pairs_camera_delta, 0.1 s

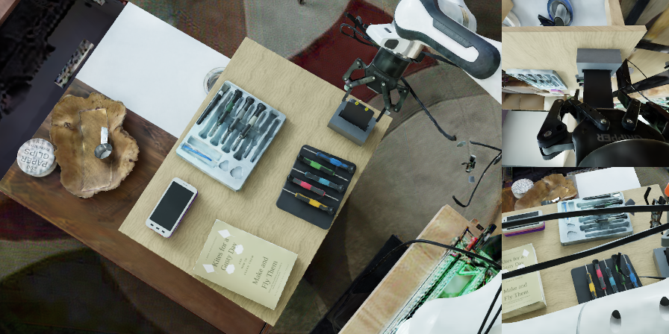R 259 -133 1381, -42 77 48, 83 54 -13, 88. Camera 1643, 0 -24 -97

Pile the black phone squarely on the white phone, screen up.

position x=+0 y=+0 z=+0 grip=-40
